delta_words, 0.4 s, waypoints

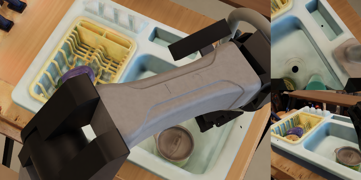R 128 720 258, -21 91 36, 87 1 49, 38. Camera 791, 0 92 39, 100 0 0

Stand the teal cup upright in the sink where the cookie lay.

R up 10 tipaway 0 open 13
